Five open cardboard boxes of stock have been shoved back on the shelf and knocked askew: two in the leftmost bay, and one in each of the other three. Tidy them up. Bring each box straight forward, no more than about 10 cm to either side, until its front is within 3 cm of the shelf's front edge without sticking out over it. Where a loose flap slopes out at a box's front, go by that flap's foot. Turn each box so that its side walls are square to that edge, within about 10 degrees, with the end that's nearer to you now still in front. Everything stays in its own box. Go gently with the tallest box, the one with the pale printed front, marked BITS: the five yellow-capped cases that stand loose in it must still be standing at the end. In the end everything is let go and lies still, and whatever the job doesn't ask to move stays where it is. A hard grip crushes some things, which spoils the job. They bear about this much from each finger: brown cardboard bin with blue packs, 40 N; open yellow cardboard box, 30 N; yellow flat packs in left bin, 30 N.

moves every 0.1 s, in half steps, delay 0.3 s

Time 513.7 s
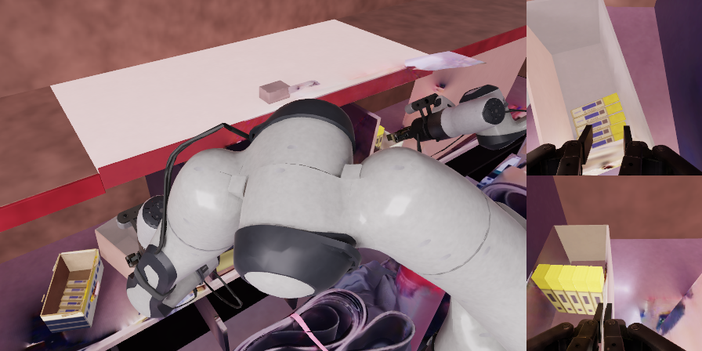C539 R606679522457563564583500556004e732578457 L428698410472586542582498558037e509569328

R504504499 L518512473492498497500
R503506497 L509510481494496497500
R503506497e511518498 L500506492497492497500
R503506497e516522497 L492504500501490499500
R504506499 L484502509504488499500
R501504499 L475498517507488502500
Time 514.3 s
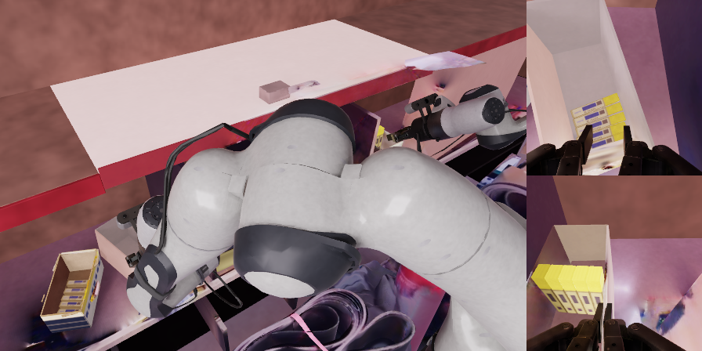C539 R607679522457563564583499556004e732578457 L428698410472586542580497559037e509569328

L469496525510488502500
L466492525515486505500
Re513522496 L466490522519482509500
Re513522496 L469488517525480513500
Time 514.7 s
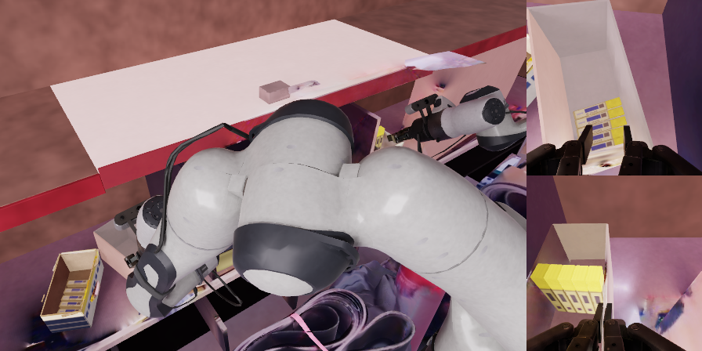C539 R607680522457564564583499556004e734580457 L426698412470585543576495564037e509570329

L470484514526480514500
L471468515526486517500
L471450518525492518500
L465432524523498520500
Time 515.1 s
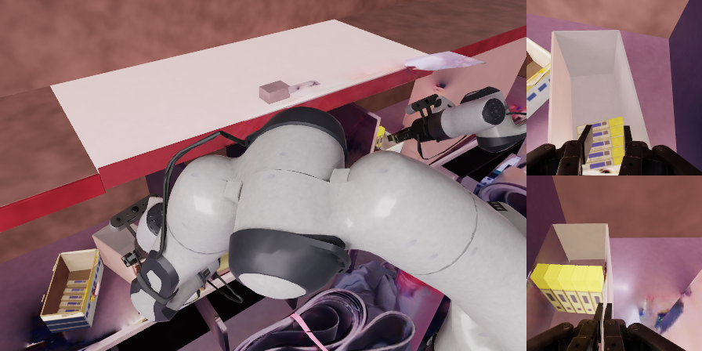C539 R607680522457563564583499556004e735582457 L421696414461578550570490571037e508574330

Re507514499 L462420526523502520500
Re509516498 L446426538519504518500
L436442542515508516500
L443462538509508513500
